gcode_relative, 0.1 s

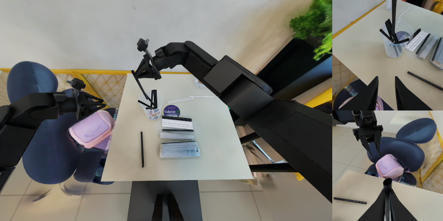R 565 139 342, -26 87 -42, 96 29 1, 6. L 470 292 270, 48 -62 -62, -79 -61 -1, 25. Base. Camera 219 25 654, 50 -2 -87, 0 -100 3

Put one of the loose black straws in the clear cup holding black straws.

T1 G91 G1 X0.9 Y-1.2 Z-13.4 A0.0 B0.0 C0.0 S0.0
T2 G91 G1 X0.0 Y0.0 Z0.0 A0.0 B0.0 C0.0 S25.8
